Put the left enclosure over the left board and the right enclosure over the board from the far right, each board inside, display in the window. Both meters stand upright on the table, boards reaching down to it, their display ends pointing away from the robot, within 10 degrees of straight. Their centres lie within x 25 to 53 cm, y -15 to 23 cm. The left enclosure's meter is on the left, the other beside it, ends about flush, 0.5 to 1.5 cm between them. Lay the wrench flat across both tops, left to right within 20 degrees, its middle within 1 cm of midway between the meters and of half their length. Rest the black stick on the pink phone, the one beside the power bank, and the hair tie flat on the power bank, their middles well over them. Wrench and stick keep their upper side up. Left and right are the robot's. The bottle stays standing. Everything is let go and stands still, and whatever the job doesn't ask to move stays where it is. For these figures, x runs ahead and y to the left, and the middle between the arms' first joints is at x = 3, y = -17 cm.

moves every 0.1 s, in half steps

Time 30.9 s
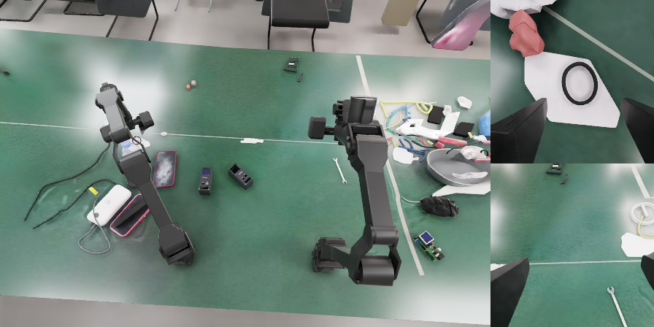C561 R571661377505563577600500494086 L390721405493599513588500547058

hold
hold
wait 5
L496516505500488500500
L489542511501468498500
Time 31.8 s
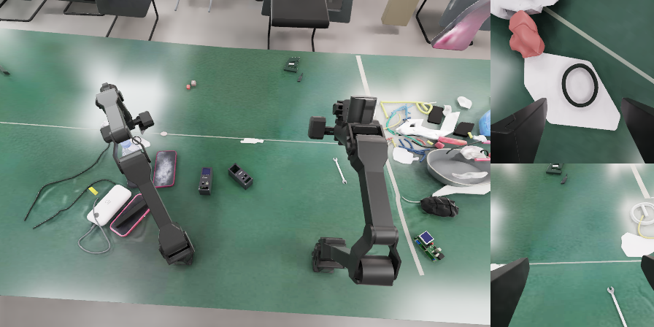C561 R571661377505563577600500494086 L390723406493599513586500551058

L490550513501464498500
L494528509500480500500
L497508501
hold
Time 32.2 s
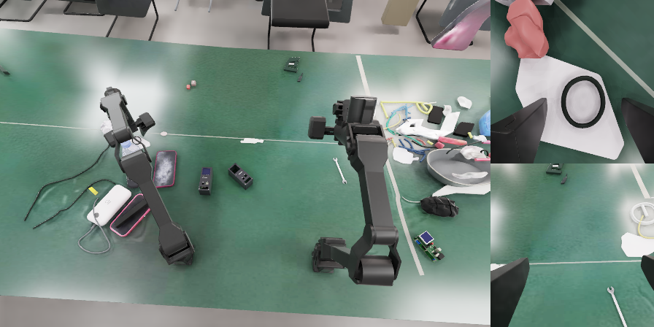C561 R571661377505563577600500494086 L389729407491599511579500562058

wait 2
L500502500
L500506500
L500508500
L500508500
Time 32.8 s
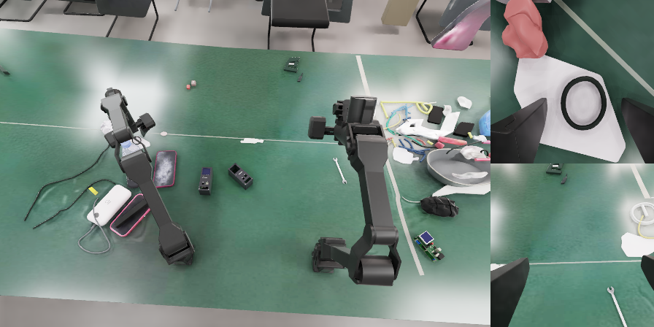C561 R571661377505563577600500494086 L389730407491599511579500562058

L500508500
L500508500
L499506502
L500508500
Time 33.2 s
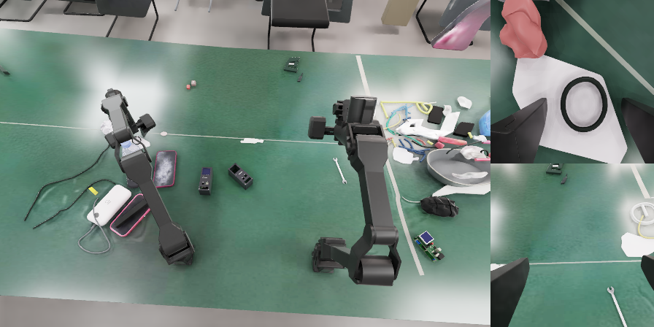C561 R571661377505563577600500494086 L389730407491599511579500562058

L500500500
hold
hold
hold
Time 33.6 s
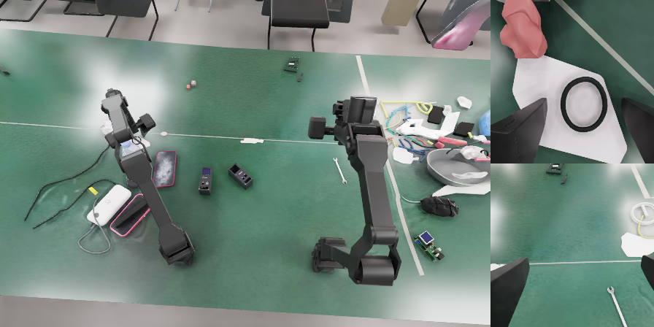C561 R571661377505563577600500494086 L389730407491599511579500562058

hold
L499500502500500500470
L499496502502500501470
L500498500500500500484
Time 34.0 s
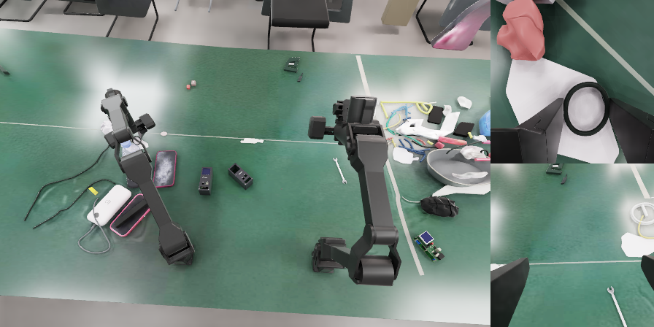C561 R571661377505563577600500494086 L388730407490599512579501562032

hold
hold
hold
L503482497500500500506
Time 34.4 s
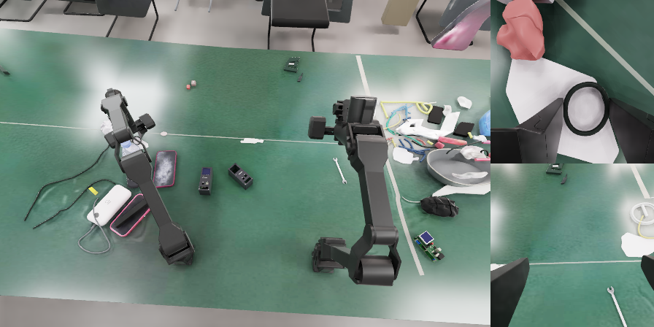C561 R571661377505563577600500494086 L389730407490599511579501562033

L505464493
L492434471505488498500
L477408448508476497500
L469400436508470497500
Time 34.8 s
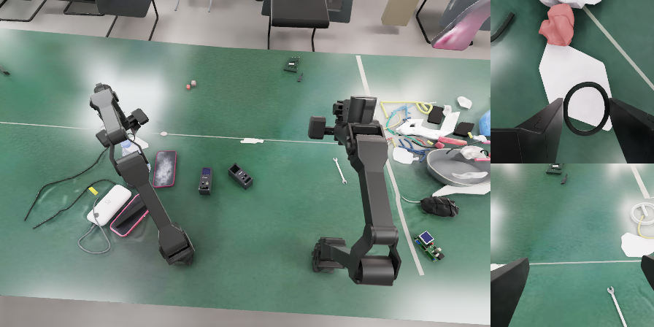C561 R571661377505563577600500494086 L386716401491599514572497569033

L470400439508470497500
L483442466505482498500
L495480490503494499500
hold
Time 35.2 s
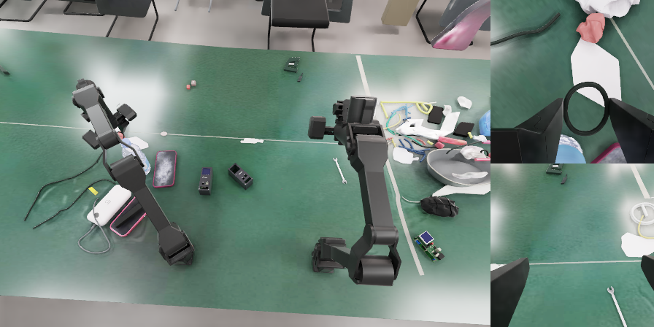C561 R571661377505563577600500494086 L383706395490598515564495577033

hold
hold
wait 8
L498502495500496500500
L491502479498488499500
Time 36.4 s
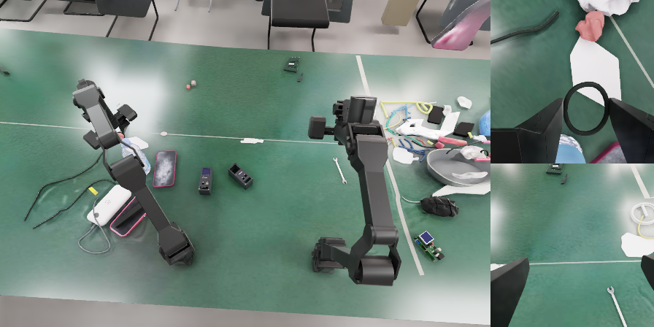C561 R571661377505563577600500494086 L383706394490598515563495577033

L482506459499476497500
L473508438497462497500
L472512418497452497500
L473516404497446497500
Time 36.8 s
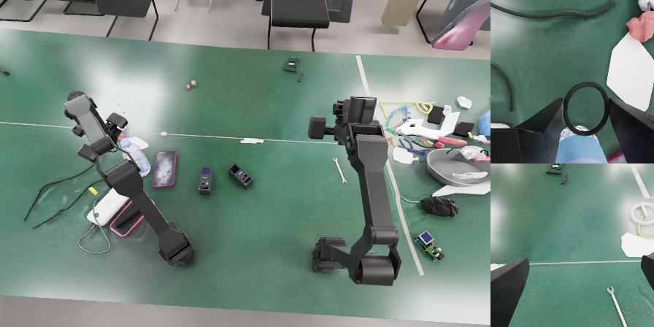C561 R571661377505563577600500494086 L378708381488599510540496592033

L478520392497442497500
L484524386497440497500
L495526382497438497500
L505528384498440499500
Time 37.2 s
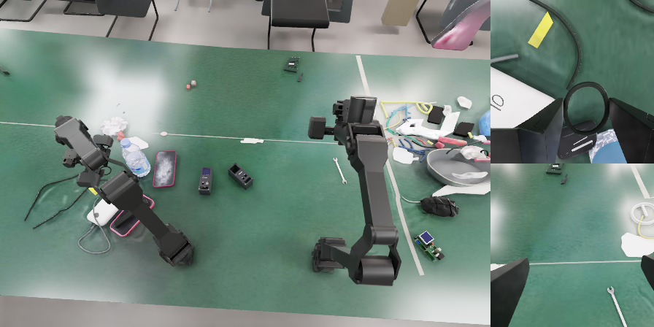C561 R571661377505563577600500494086 L376712357487599502499498600033

L511530390498444499500
L516528403498450499500
L519526419498458499500
L517520440499468502500
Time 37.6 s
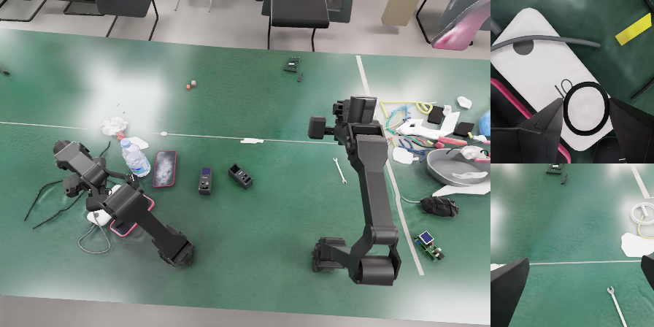C561 R571661377505563577600500494086 L380717339487599495466500594033

L510512463499480502500
L505504487500492500500
hold
hold
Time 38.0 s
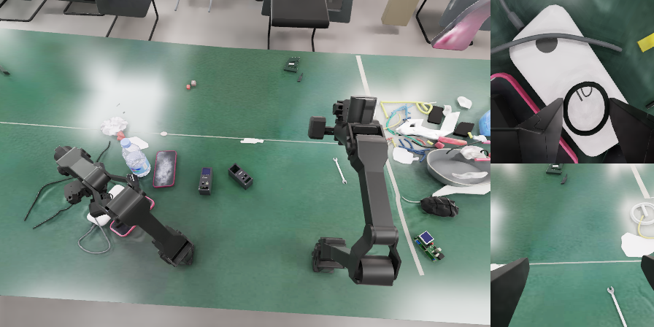C561 R571661377505563577600500494086 L380717336486599494460500592033

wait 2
L500514500
L501534498
L501542498
L503524499
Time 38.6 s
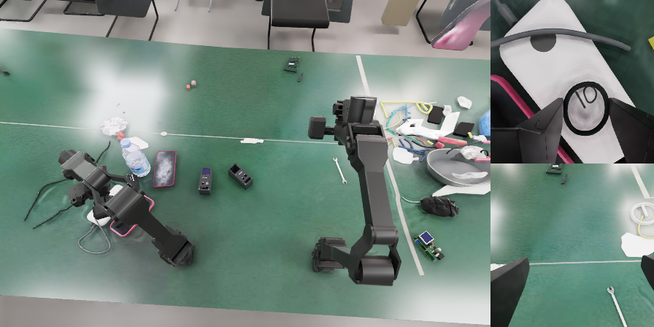C561 R571661377505563577600500494086 L381723336486599494460500592033

L502506501
hold
hold
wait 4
L500500500500500500530
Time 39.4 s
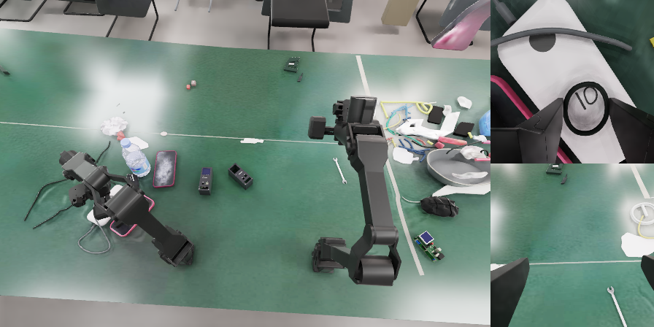C561 R571661377505563577600500494086 L381723336486599494460500592038

L500500500500500500530
L500500500500500500518
hold
L500480500
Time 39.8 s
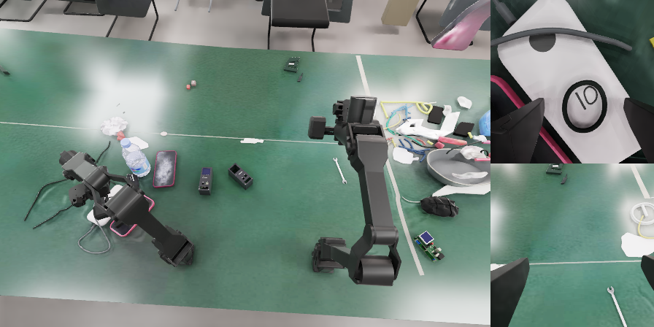C561 R571661377505563577600500494086 L381723336486599494460500592062

L501460498
L502444501
L503440499
L499438497
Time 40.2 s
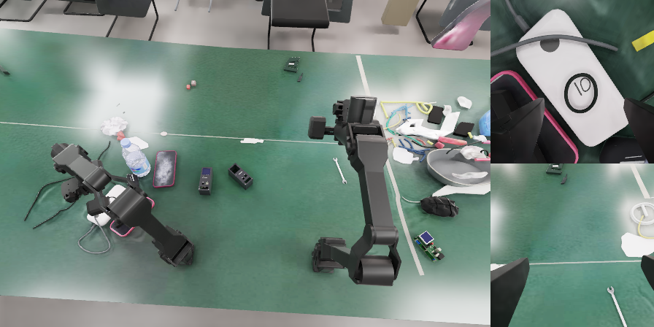C561 R571661377505563577600500494086 L381712336486599494460500592062

L501438498
L503464499
L502488501
hold
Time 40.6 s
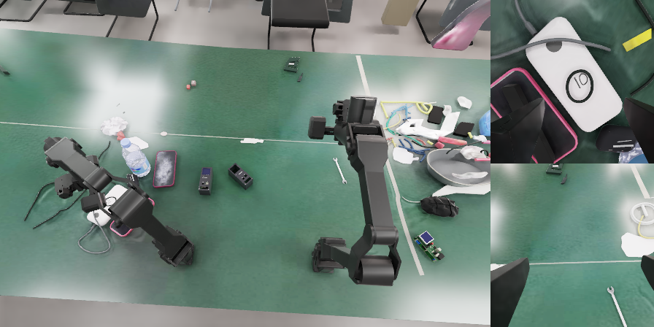C561 R571661377505563577600500494086 L381706336486599494460500592062

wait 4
R502502501
R511506500497500497500
R525510501493500491500
R538516502490500487500
R551522501487500484500
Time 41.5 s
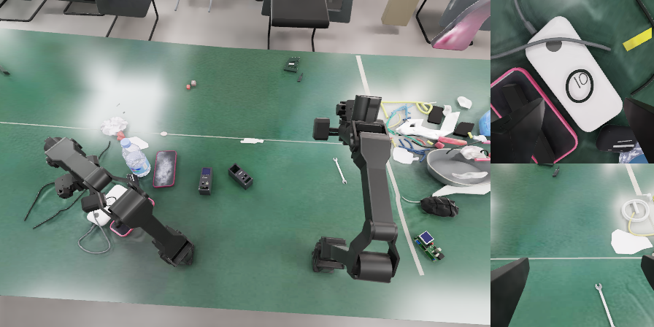C561 R577664377509567574600494494086 L381706336486599494461500592062

R563526499484500481500
R573530494480498479500
R582534489478498479500
R588536483476496480500
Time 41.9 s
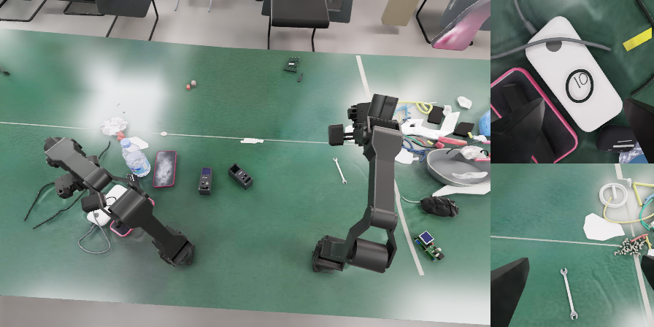C561 R592670375517575564598479497086 L381706336486599494461500592062

R595540477471494480500
R599544468468494483500
R602544458467492485500
R602548448466490489500
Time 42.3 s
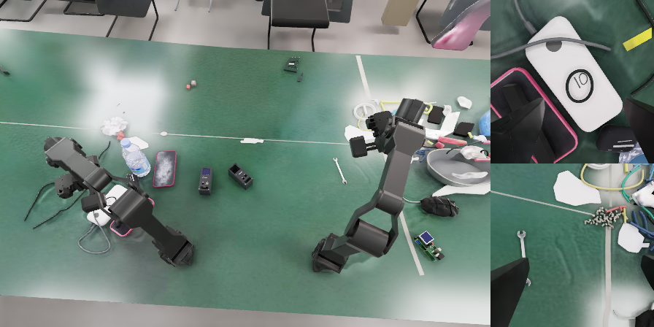C561 R612679368523585548595470508086 L381706336486599494461500592062

R601546441467490491500
R597548433468488494500
R593548423470486499500
R587548414471486504500
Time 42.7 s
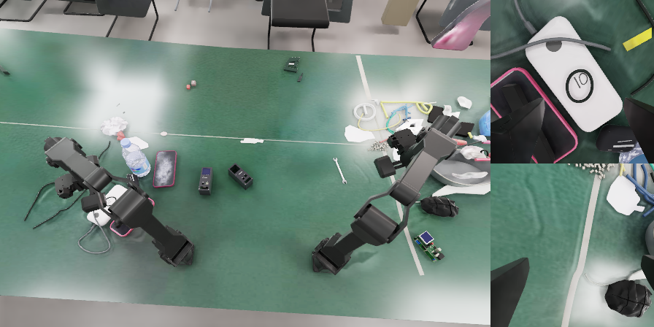C561 R631688353521593531593471523086 L381706336486599494461500592062

R581546409474484505500
R573544408477484508500
R563542405480484512500
R553540403482484512500
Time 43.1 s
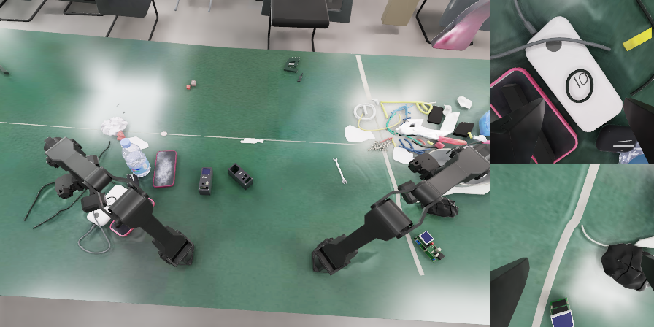C561 R645697334512598519591482537086 L381706336486599494461500592062

R544536405487484512500
R536534409490486513500
R530532413494488515500
R523528419497488514500
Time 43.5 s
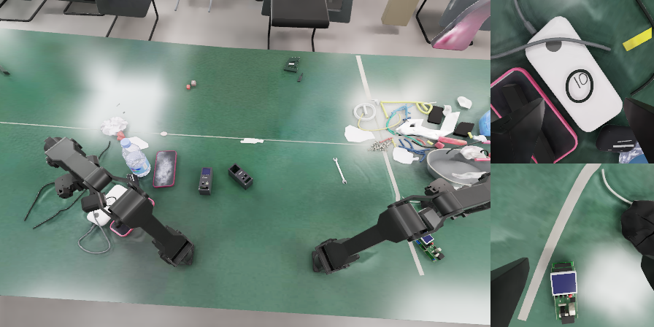C561 R651704316500599514588493546086 L381706336486599494461500592062

R517526425497488512500
R510520435498490510500
R508518447501492509500
R503514458502494507500
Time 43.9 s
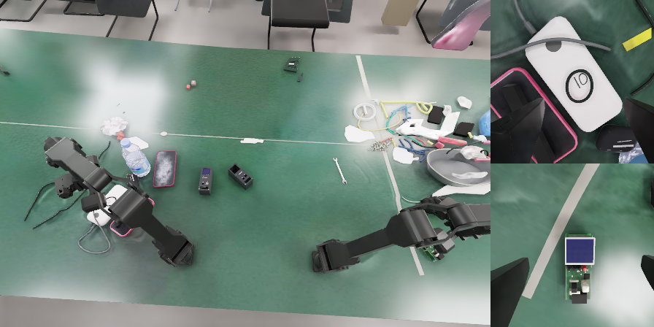C561 R653708304492599514586500552086 L381706336486599494461500592062

R504510469502496505500
R503504482
R502502494
hold
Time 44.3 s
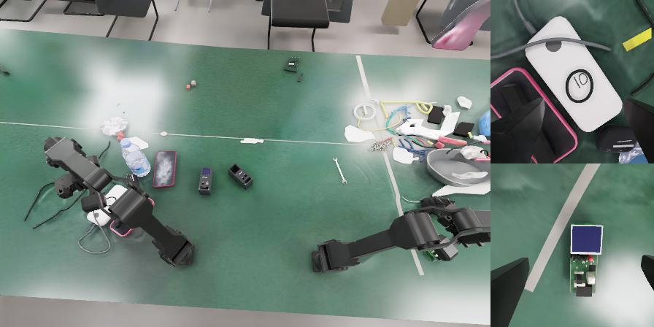C561 R654709301491599514585500553086 L381706336486599494461500592062

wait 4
R504516501
R507554503500504500500
R509584506500508500500
R506574507500508500500
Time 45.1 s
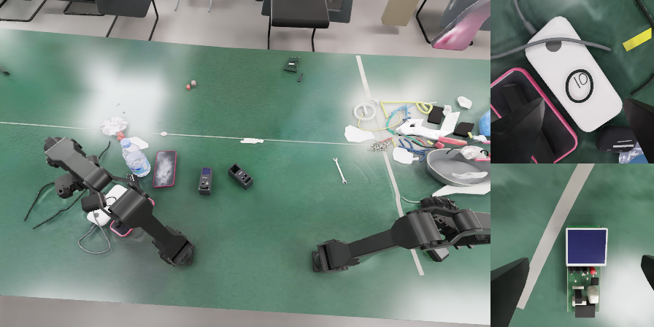C561 R655720302491599514586501551086 L381706336486599494461500592062

R503534503
R501504503
hold
hold
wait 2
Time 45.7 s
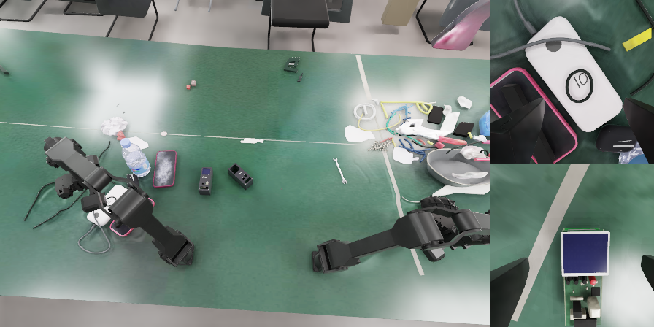C561 R655722302491599515587500550086 L381706336486599494461500592062

R500500500500500500460
R500502500500500500460
R500502500500500500460
R498502499500500500477
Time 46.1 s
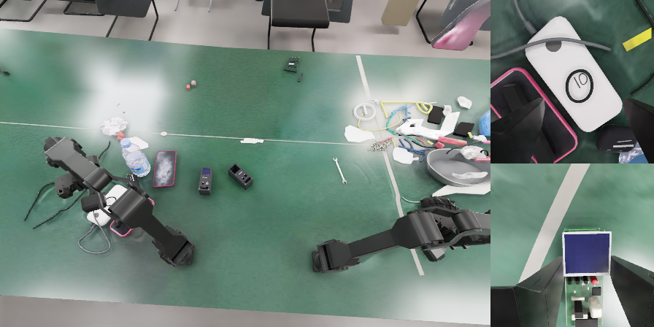C561 R655722302491599515587500550033 L381706336486599494461500592062

R498502499499500502494
R499502502499498502495
R501500498500500500495
R498502499500500500505
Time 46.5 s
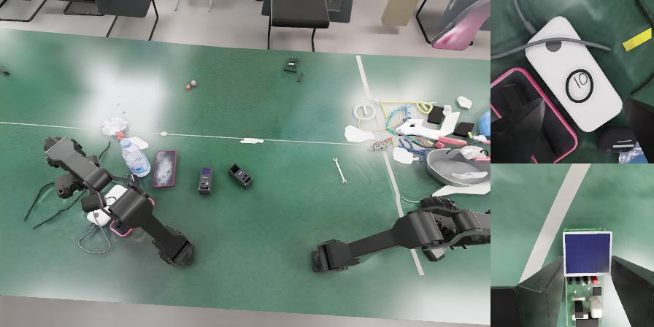C561 R655722302491599514587501550032 L381706336486599494461500592062

R498484499
R498466499
R465442512500506500500
R428430525500514500500
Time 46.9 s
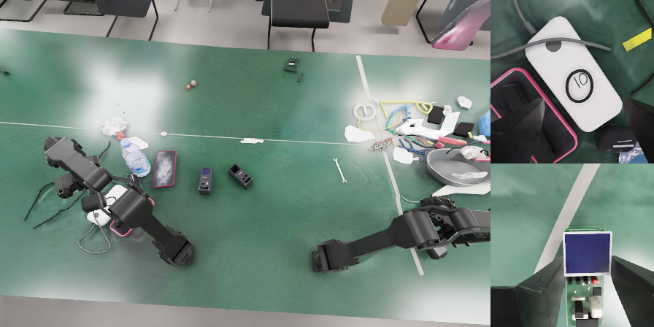C561 R651715304491599514588501548032 L381706336486599494461500592062

R408428531502518501500
R410428531502518501500
R446458517500510500500
R481486505
